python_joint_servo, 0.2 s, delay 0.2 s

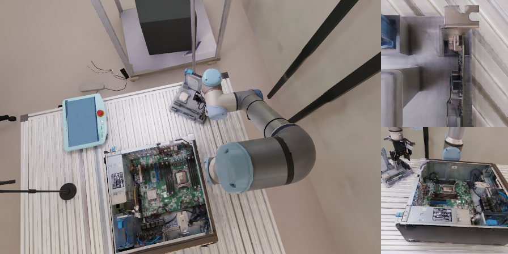R joints -6 -94 139 -136 -90 -145, 94 -357 69, 0 0 -100, -74 67 0, 89. Camera 296 37 1114, -8 -28 -96, -96 27 0
arm.servo_j([-0.099, -1.645, 2.429, -2.378, -1.564, -2.526])
arm.gripper.move(0.089)

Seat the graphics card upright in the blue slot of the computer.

arm.servo_j([-0.098, -1.643, 2.430, -2.379, -1.565, -2.526])
arm.gripper.move(0.085)
